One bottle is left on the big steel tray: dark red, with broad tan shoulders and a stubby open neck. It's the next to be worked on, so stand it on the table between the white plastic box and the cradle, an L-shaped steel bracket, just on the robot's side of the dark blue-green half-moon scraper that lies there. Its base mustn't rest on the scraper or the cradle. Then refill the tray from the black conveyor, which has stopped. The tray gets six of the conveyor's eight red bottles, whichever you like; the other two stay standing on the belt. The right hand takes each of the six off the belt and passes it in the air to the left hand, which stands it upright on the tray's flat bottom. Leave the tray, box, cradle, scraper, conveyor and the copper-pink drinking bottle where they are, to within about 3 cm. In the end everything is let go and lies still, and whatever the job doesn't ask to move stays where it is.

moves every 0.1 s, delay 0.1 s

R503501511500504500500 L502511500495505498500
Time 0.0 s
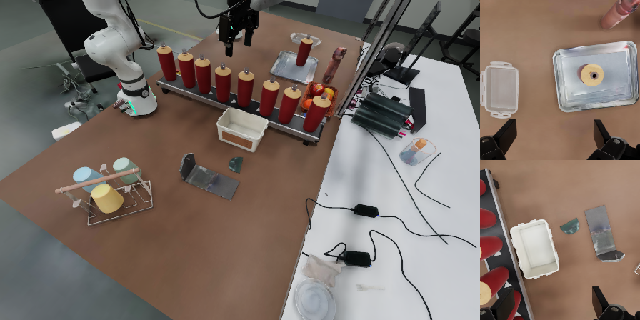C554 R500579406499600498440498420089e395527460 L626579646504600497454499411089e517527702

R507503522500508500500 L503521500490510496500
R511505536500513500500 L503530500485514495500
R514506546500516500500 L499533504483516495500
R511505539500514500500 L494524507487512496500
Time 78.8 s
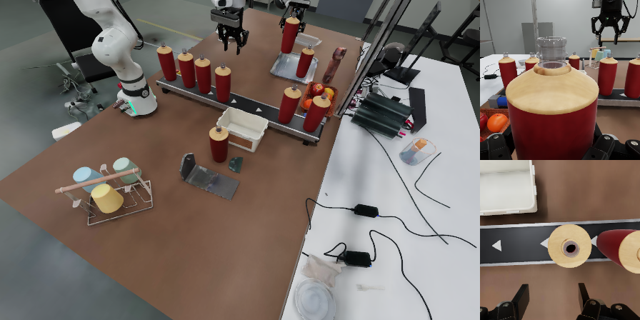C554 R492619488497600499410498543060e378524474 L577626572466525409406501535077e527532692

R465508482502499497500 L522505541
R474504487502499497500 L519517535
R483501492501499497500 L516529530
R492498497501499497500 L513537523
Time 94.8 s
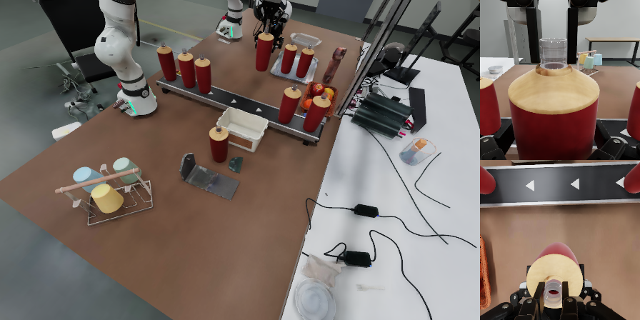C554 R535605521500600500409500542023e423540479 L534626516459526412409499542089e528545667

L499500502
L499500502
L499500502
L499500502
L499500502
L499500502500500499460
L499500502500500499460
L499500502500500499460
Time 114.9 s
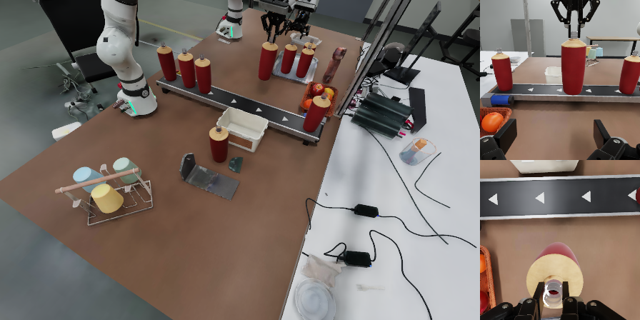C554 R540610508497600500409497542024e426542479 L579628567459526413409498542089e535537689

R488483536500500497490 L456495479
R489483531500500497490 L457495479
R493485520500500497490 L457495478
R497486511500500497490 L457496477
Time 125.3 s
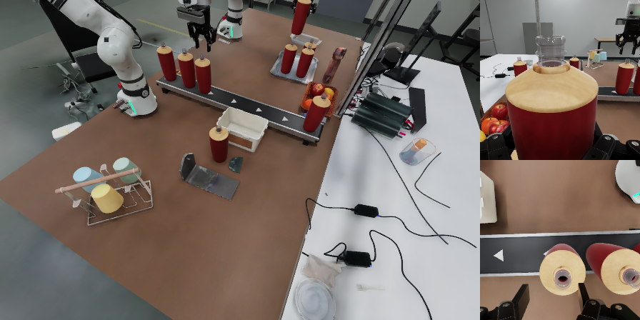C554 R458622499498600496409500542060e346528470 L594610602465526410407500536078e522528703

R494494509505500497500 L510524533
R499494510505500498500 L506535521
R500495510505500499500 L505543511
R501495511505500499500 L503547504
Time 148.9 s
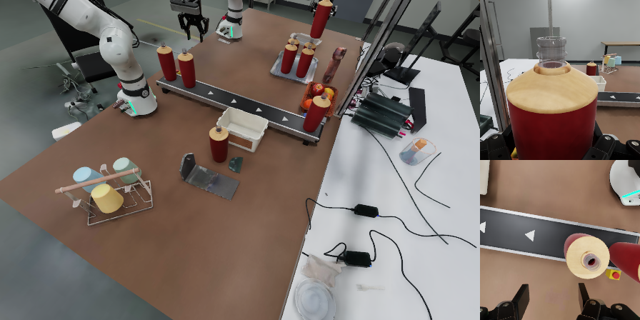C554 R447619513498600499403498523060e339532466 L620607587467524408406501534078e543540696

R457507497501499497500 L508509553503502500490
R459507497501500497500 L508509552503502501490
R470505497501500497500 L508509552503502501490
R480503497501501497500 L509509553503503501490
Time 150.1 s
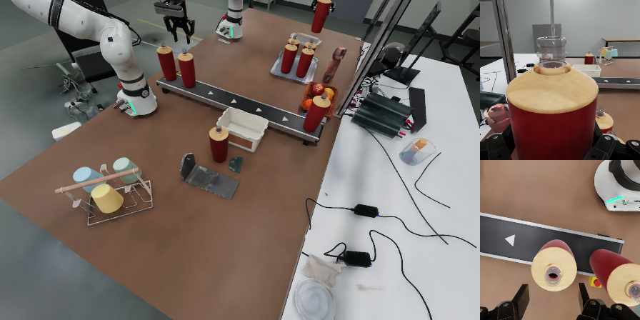C554 R432621512500600500402500521060e324542461 L631615623468525408406502533078e548542706

L500561503502503501490
L500560501502503501490
L499560499503503501490
L499559496503503501490
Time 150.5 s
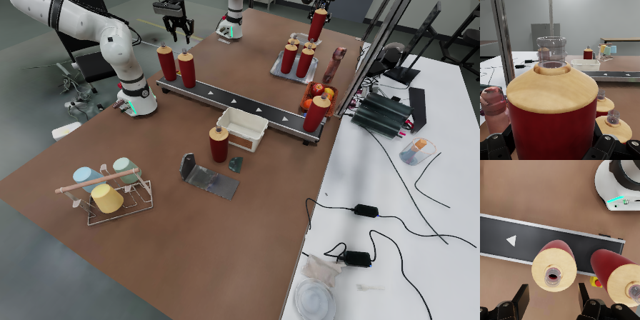C554 R432621512501600500402501522060e322543461 L631630623468524408406501534078e553548706

L498558495503503501490
L498559495502503500490
L498558496502503500490
L498555497502502501490
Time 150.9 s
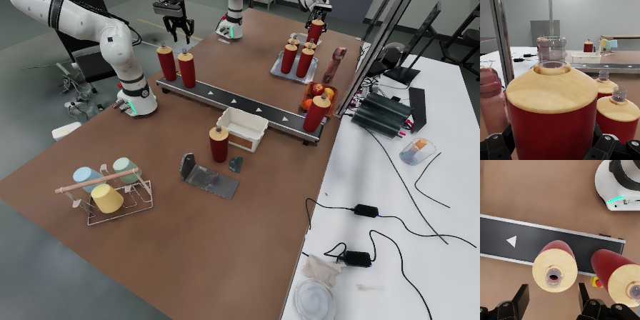C554 R432621511501600500403501522060e322543461 L631644622467525409406501534078e559554705

L498544498
L498538499
L498533499
L498530499
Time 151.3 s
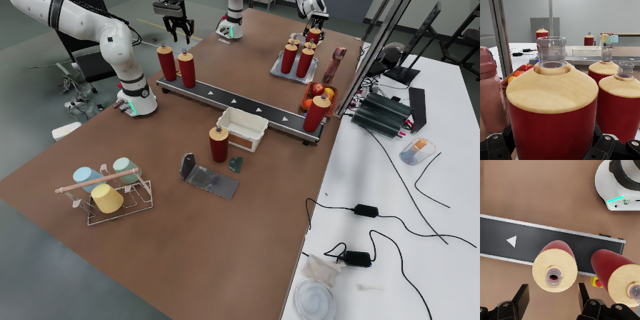C554 R432621511501600500403501522060e322543461 L630655621467525409406500534078e563559704

L498529499
L498526499
L498523500
L497522500
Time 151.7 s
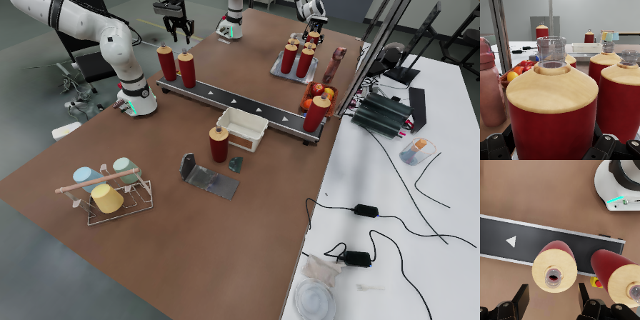C554 R432621511500600500403501522060e322543461 L631660620468526409406500534078e564562703

R501499502e500499506 L497521500
R501499502e500500506 L497522500
R501499500 L496522500
L496519500
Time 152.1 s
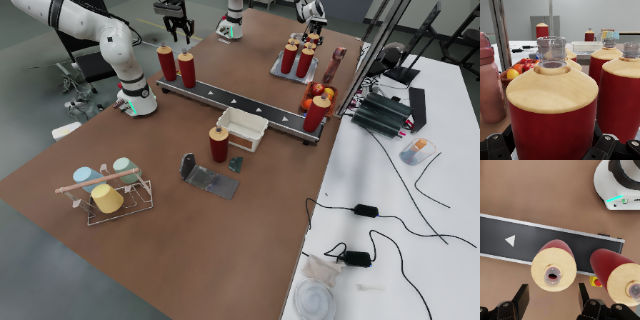C554 R432621512500600500402500522060e323543462 L631663620468526409406500534078e565564703

L496517500
L497514500
L497513500
L496512500
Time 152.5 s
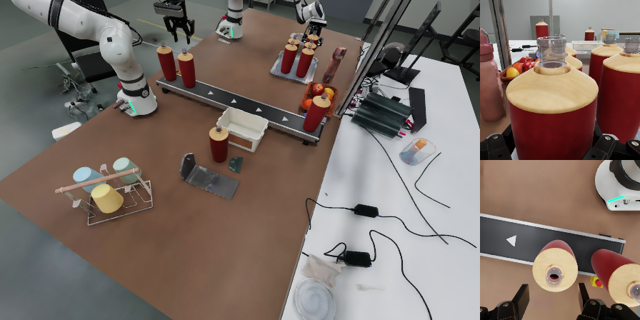C554 R432621512500600500402500522060e322543463 L631664620467526409406500534078e566565703

L496512500
L496512501
L497509501
L498505502
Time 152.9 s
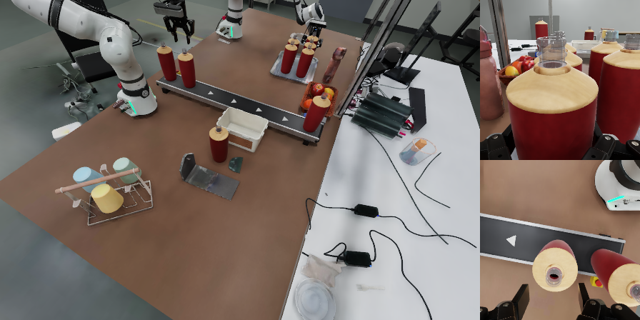C554 R432621512500600500402500522060e322543463 L630666620467526409406500534078e567566703

L499501502
L499501503
L499501503
L499501502
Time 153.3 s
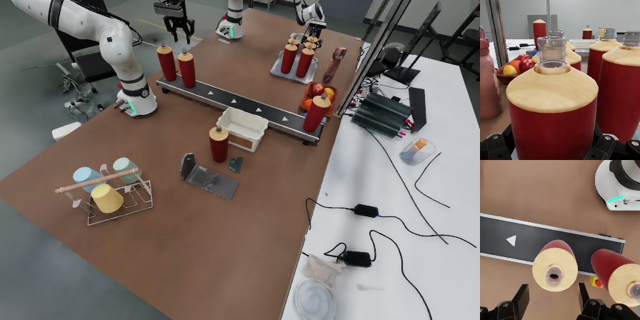C554 R432621512500600500402500522060e322543463 L630667620466526410406500535078e567567703

L499501502
L499501502
L499501502
L499501502
L499501502
L499501502
L499501502
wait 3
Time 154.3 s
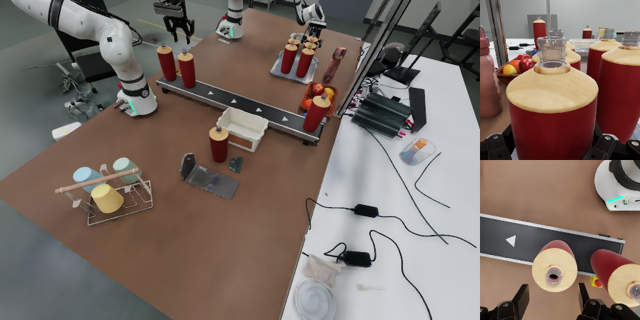C554 R432621512500600500402500522060e322543463 L630667620466526410406500535078e567567703

hold
L499501500500500500514
L499501500500500500511
L499501500500500500511
L499501499500500500506
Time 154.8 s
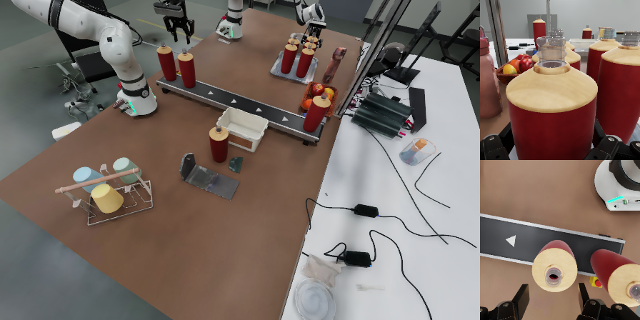C554 R432621512500600500402500522060e322543463 L630667620466526410407499536085e567567703

hold
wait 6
R500508500 L504489509
R501516500 L508478518
R501518500 L508475520
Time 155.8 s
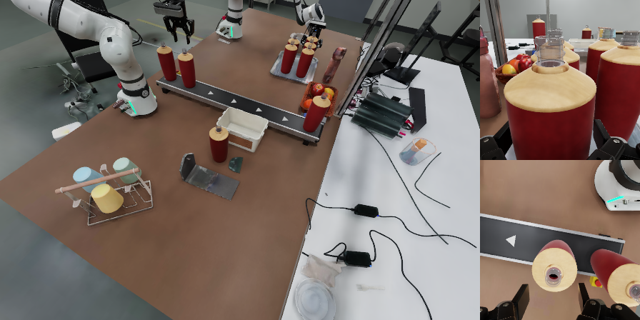C554 R432621512500600500402500522060e322543463 L630667621466526410407499535088e567566704

R503525499 L507462520
R505529499 L504455517
R505532500 L502450513
R505526500 L498447507
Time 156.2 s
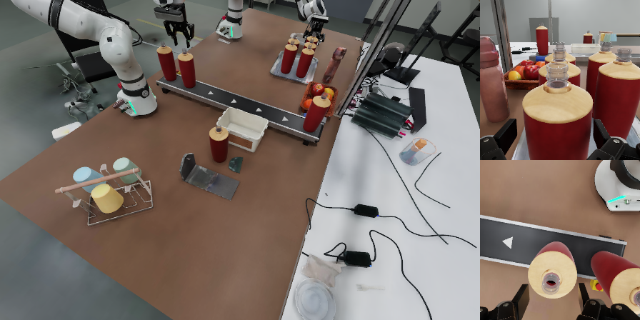C554 R431626511500600500402500522060e322543463 L633658625466525409406500535088e565563706

R504518501 L494447503
R504511503 L492451501
R505508504 L491463501
R505507504 L491469501
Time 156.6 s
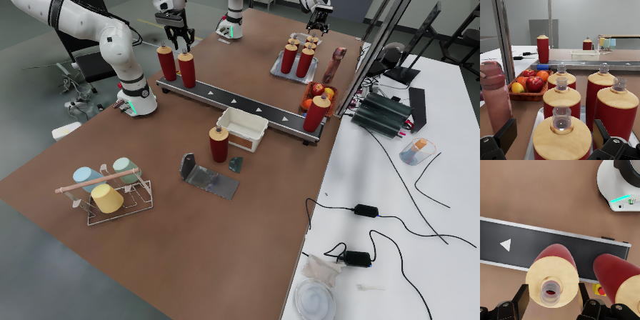C554 R431630511500600499403500522060e322543463 L634644626466525409406500535088e561556707

R505507504 L491474500
R503507503 L492476500
R502506503e506495505 L493478500
R500504502e504497505 L494480500
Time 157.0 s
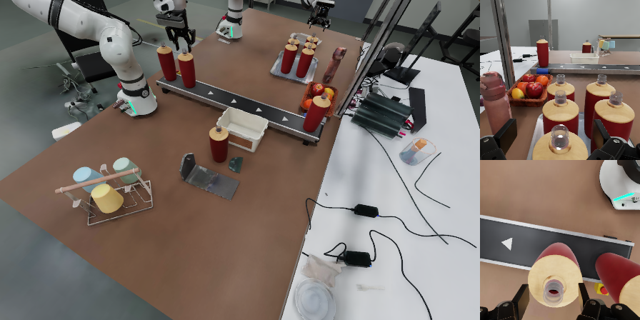C554 R433631511501600500402501522060e323542464 L633637625466526409406500535088e558552707

R500502501 L494482501
L494483501
R501498499 L494484501
R501498499 L494484501
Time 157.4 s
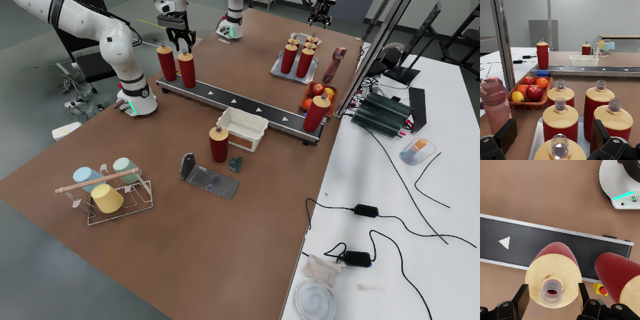C554 R432632512500600500402500522060e324541464 L633633625466526410406500535088e556550707

R501498499 L494485501
R500498500 L495487501
R500498500 L495490501
R500497500 L495492501
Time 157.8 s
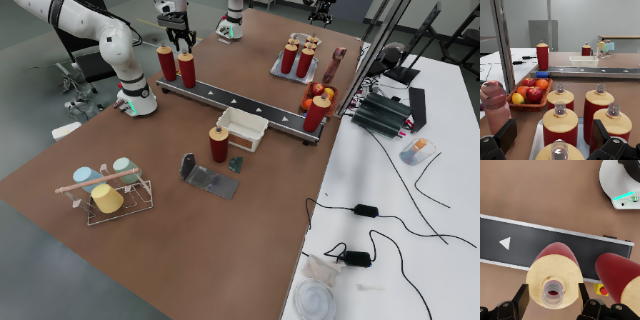C554 R433632512500600500402500522060e324541465 L633631625466526410406500535088e555549707

R500497500 L495493501
R500497500 L495493501
R500498500 L496494501
R500498500 L497495502
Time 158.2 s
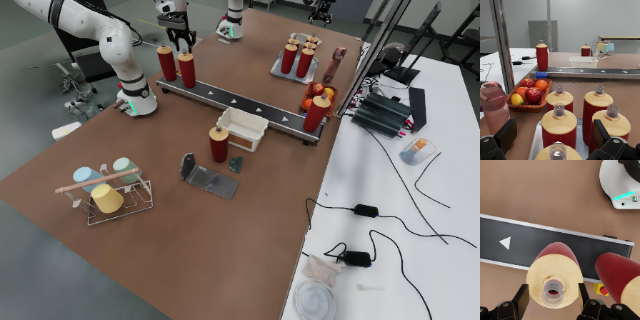C554 R433632512500600500402500522060e324541465 L632630625466526410407500535088e555549707

L498498501
L499500501
hold
L501502501
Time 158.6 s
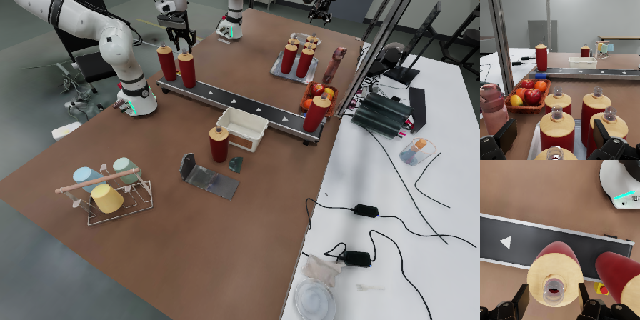C554 R433632512500600500402500522060e324541465 L631629625466526410407499535088e554548707

L502502501
L502501501
L502501501
hold
R498500499
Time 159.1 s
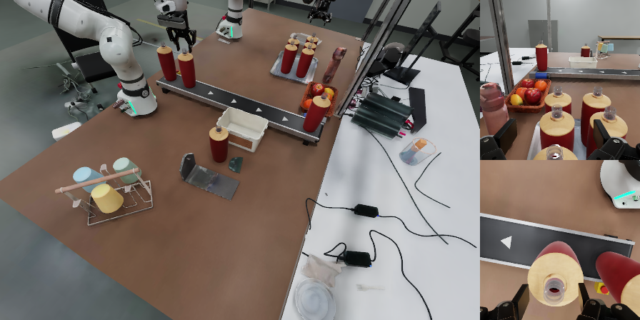C554 R433632512501600500402501522060e324541465 L631629625466526410406499535088e554548707

R498501499
R498501499
R499501499500500501460
R499501499500500501460
R499500499500500501460
R500500500500500500460
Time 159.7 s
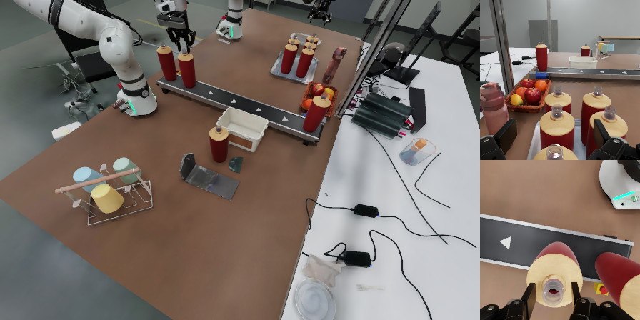C554 R433632512500600500402500522037e324541465 L631629625466526410406499535088e554548707

R500500500500500500471
R500500500500499500477
R500500500500499500477
R500500500500500500477
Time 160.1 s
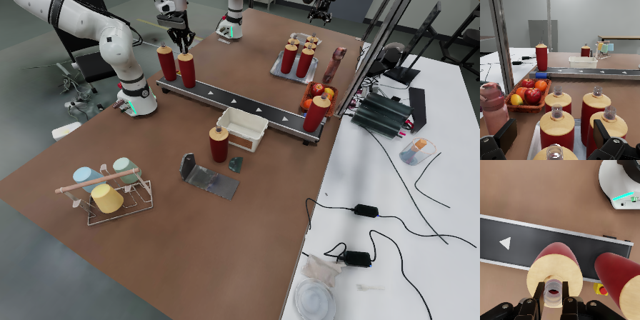C554 R432632512500600500402500522024e324541465 L631629625466526410406499535088e554548707

hold
hold
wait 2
R510489501
R519477502
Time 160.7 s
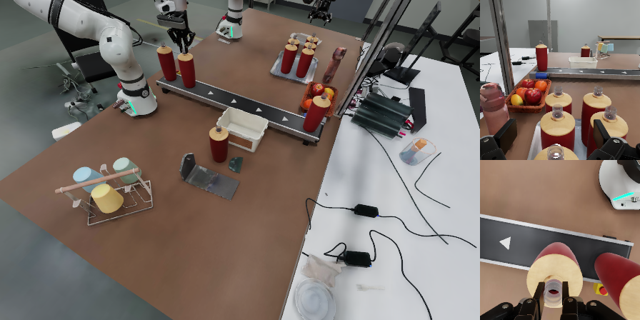C554 R432632512500600500402500522023e324541465 L632629625466526410406499535088e554548707

R521475502
R530467504
R536463504
R540462504
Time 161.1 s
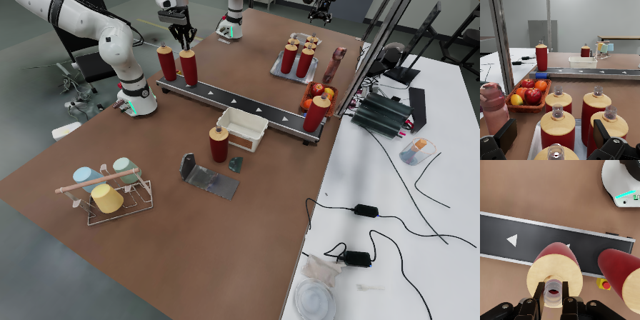C554 R436626512502600501403501522023e325541467 L632629625466526410406499535088e554548707

R547464504499501502490 L491500491
R552468504499502503490 L482500483
R553472504499503503490 L476499478500501500500
R556478504499503503490 L468499472
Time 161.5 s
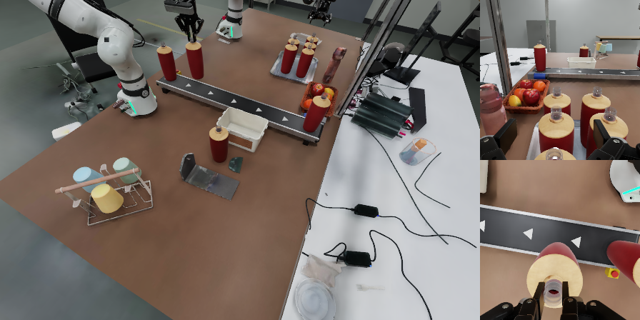C554 R446617513502600501403502524023e332536471 L630629623464526410407499537088e554548706

R558483504498504503490 L464497469
R558486504498504502490 L462495469
R560489505498505502490 L461493468499496499500
R562490506499506501490 L460493468499496499500
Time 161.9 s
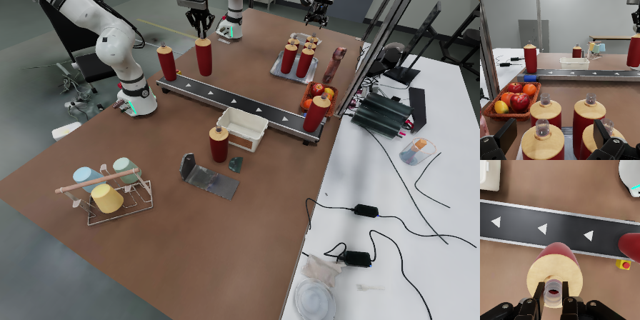C554 R458613514500600501403500526023e345529475 L621630613460526412409499541088e551546703

R562492507499506500490 L461494469499496499500
R564493507498506500490 L461495469500496499500
R565494507498506500490 L461495469500496499500
R564494508498506499490 L462495470500495499500
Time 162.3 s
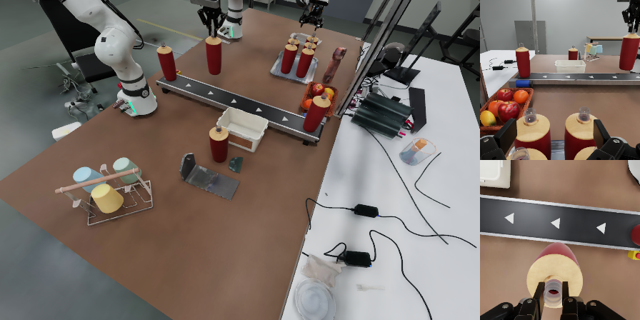C554 R472611515499600502405499530023e359525476 L610629603459526413409499543088e546542700

R565494509498506499490 L462495470500495499500
R565495509498506499490 L461496471500495499500
R564495509498506499490 L462496472500496499500
R564496509498507499490 L462497472500496499500
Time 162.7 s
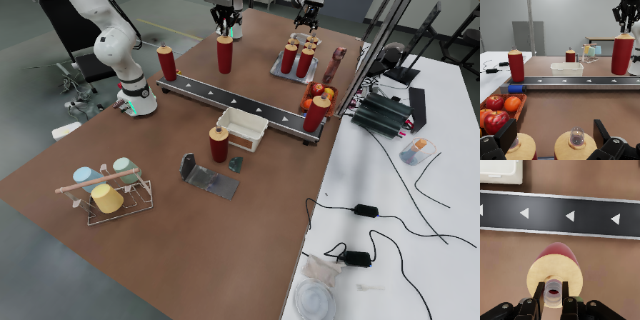C554 R486609516499600502406499534023e373524477 L599629593458525413410499543088e541539697

R564496509498507500490 L462497472501496499500
R562497508498506500490 L463498473501496499500
R562497508499506501490 L462498472501496499500
R562497508499505501490 L462498472501496499500
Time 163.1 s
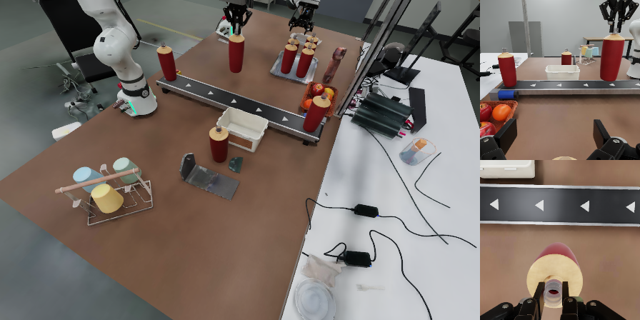C554 R500608517500600502407500538023e387525477 L589628583457525413410500544088e537537695

R561497508498505501490 L463498474501496500500
R562497508498504500490 L463498474501496500500
R563498508498504500490 L463498474501496499500
R561499509498503500490 L464499475501496499500
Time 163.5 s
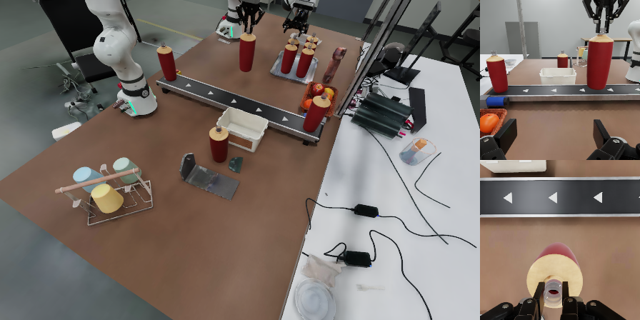C554 R514606518500600502408499540023e401528477 L578628572456525414411499545088e534536692

R557500510498503501490 L463499475501495499500
R553501511498503501490 L463500475501495499500
R550502511498503500490 L464500476501495499500
R538504509498503500490 L464500475501496499500
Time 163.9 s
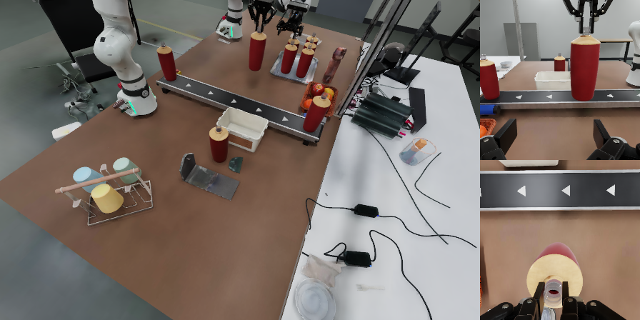C554 R527604519499600502408499540023e414534477 L567627562456524414411500546088e531535689

R527505507498503499490 L465500475502496499500
R518506505498503500490 L467501475502495499500
R513505503497503499490 L468501473502495499500
R510504503497503499490 L470500470501495499500
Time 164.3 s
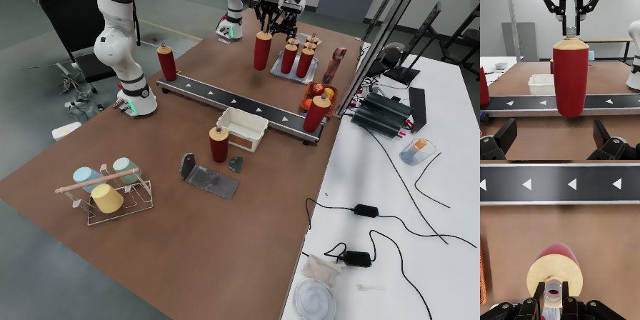C554 R533604520499600503408498540023e420538478 L556627553456525414411500546088e529535686

R510505503497503499490 L472500469501496499500
R509506504 L475501465501496500500
R508505502 L478503462501496500500
R506504500 L480505460501496501500
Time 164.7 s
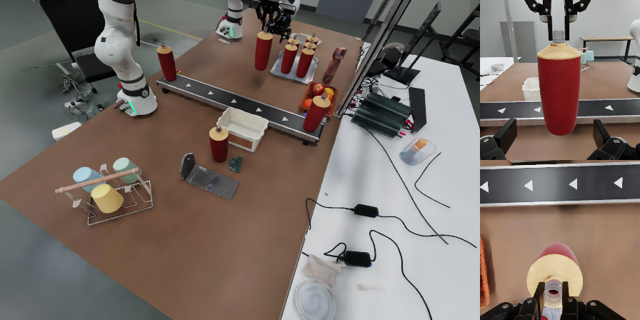C554 R534605521500600500409500542023e422539479 L546626543456526414411501546088e526536682

R503501498 L482506457501496501500
R500499498 L484506457500495502500
R498497499 L488505462500495502500
R497497500 L490505466501495502500
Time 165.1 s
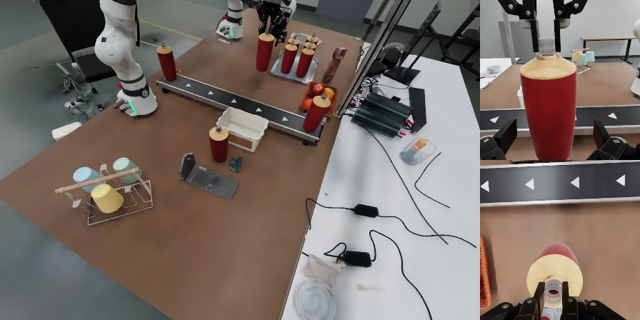C554 R536606521500600500410500543023e424541479 L539626532456526414411501546088e527539677

R497498500 L493505470501496501500
R497499500 L494504474501496501500
R497499499 L497504482501496502500
R497499499 L498504485501496502500
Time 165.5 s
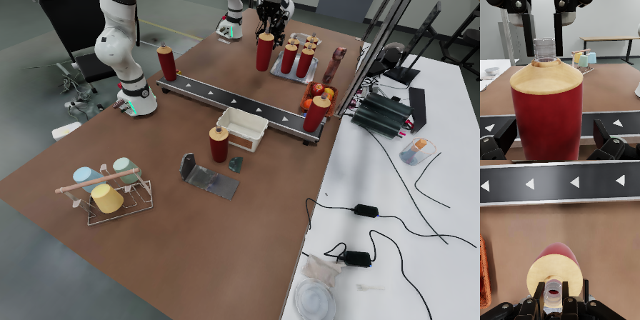C554 R536605521500600500410500543023e424541479 L535626523456526414411502546088e529542672

R497499499 L499504487501495502500
R498500499 L498503488502495502500
R498500499 L497503488502496502500
R498501499 L497502488502496502500
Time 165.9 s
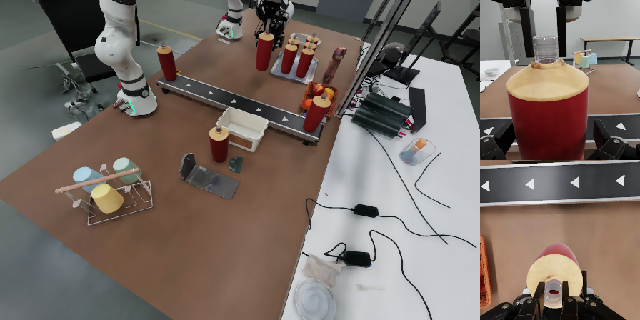C554 R536605521500600500410500543023e423540479 L534626520456525414411502545088e529544670

R498501499 L498503489502496502500
R498502499 L498503489502496502500
R498502499 L499503492502496502500
R499501499 L500503494502496502500
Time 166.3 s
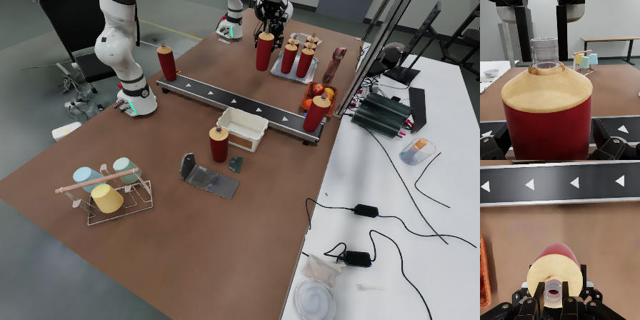C554 R536605521500600500410500543023e423540479 L533626517456525414411502546088e529545668

L501503497502496502500
L501503498502496502500
L501503499502496502500
L501503499502496502500
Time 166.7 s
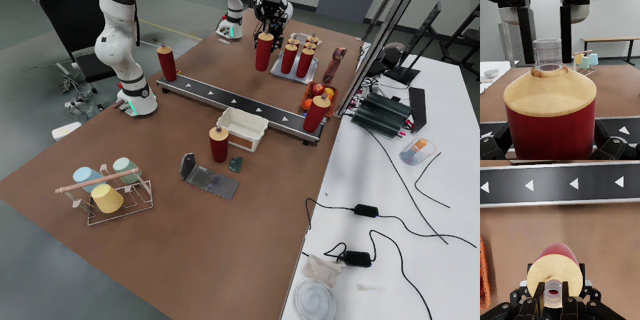C554 R535605521499600500410500543023e423540479 L533626516457525413411502545088e529546667

L501502499502496502500
L501501500501497502500
hold
hold
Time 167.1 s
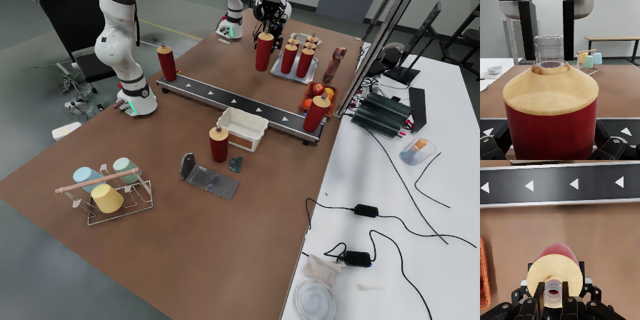C554 R535605521500600500410500543023e423540479 L533627516459526412409501542088e529546667

hold
hold
hold
hold
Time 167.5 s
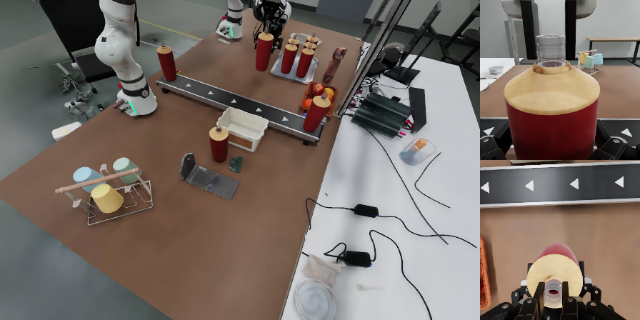C554 R535605521500600500410500543023e423540479 L533627516460526412409500542088e529546667

hold
hold
L498500501
L498501501
L498501501500501500460
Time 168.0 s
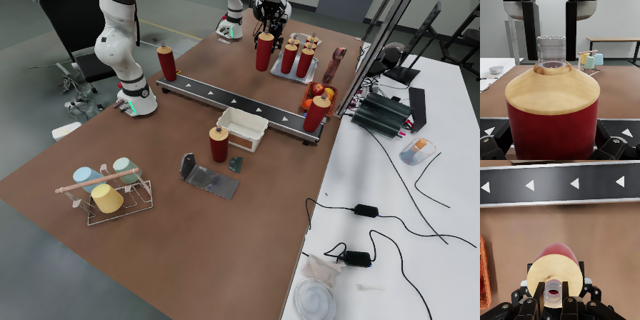C554 R535605521500600500410500543023e423540479 L533627516460526412409500542088e529546667

L499501501500501500460
L499500501500501500460
L499500501500501500460
L499500501500501500460
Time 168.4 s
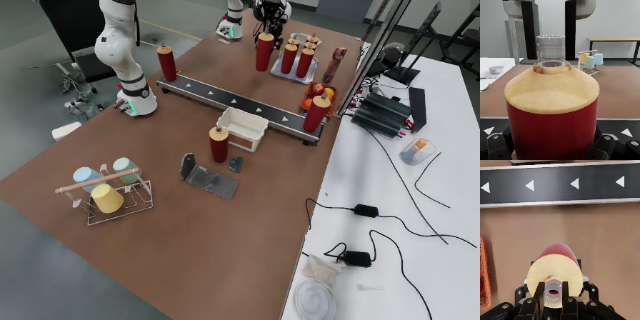C554 R535605521500600500410500543023e423540479 L533627516460526412409500542077e530546667

L499500501500501500460
hold
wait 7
R500500500500499500537
R499500500500499500537
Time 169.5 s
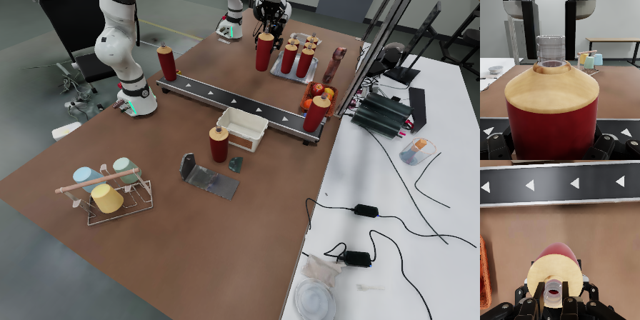C554 R535605521500600500410500543023e423540479 L533627516459526412409500542077e530546667

R500500500500499500537
R499501500500500501529 L500498499
R499504500500501501516 L503491496
R499506500 L504489496
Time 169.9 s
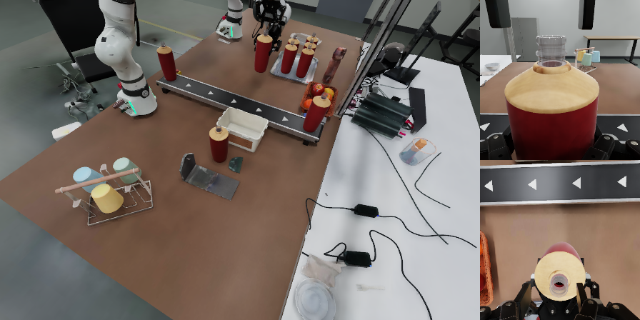C554 R536604521501600500409501541059e422540479 L532630517458527413410499543077e530546667

R499507500 L504489496
R499507500 L504490496
R499506500 L502493498
R499504501 L501496499
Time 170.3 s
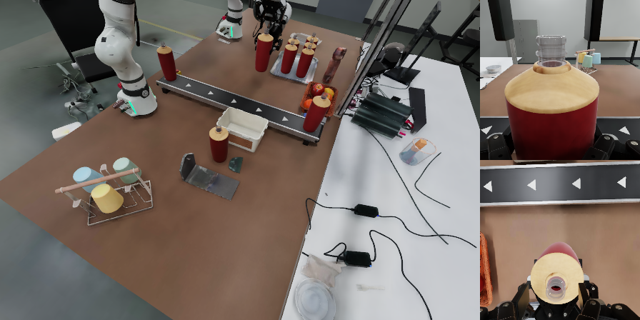C554 R535605521501600500409501542060e422540479 L533628516458526413410500543077e530546667

R500502501
hold
hold
R495495490 L507500514
